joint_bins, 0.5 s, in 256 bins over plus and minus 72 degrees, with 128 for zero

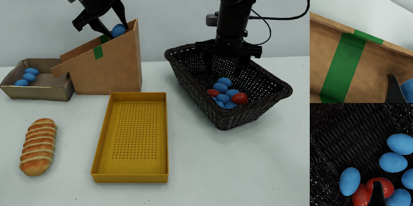R joints 18 144 -113 -11 53 38, 515 -148 91, 22 -9 -97, -25 -97 3, 53. L joints -14 146 -138 -17 61 -32, 577 117 180, 36 -35 -87, 31 -83 46, 37. Camera 29 13 416, 75 2 -66, 1 -100 -2

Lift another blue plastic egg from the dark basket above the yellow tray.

127 140 120 128 125 113 127 130 114 142 121 132 126 124
